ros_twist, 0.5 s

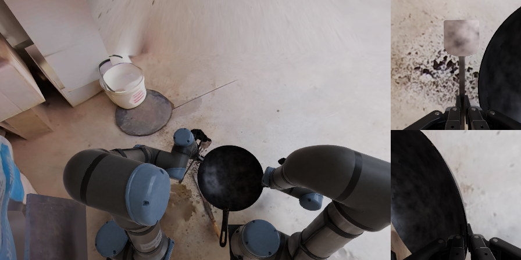R 268 -353 79, 11 59 -80, -14 -79 -60, 8. L 395 -25 128, 20 -12 -97, -53 -85 0, 8. Camera -116 -47 1144, 56 2 -83, 0 -100 -2

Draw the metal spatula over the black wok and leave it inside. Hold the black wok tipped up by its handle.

right_twist: {linear: {x: 0.000, y: 0.000, z: 0.000}, angular: {x: 0.00, y: 0.00, z: 0.00}}
right_gripper: {position: 0.000}
left_twist: {linear: {x: -0.042, y: -0.026, z: 0.033}, angular: {x: 0.06, y: 0.10, z: -0.04}}
left_gripper: {position: 0.000}
